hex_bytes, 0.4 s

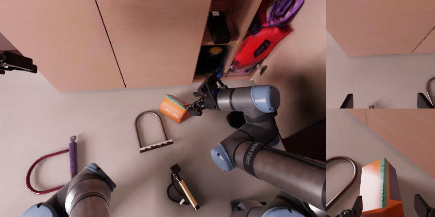R 108 610 366, -55 72 41, 59 -1 81, 74. L -388 346 307, 3 88 47, 100 -3 0, 88. Camera 754, -1 88 48, 100 1 0

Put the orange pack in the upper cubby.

8098107FC7F57FE7FF25B800800800800800800000
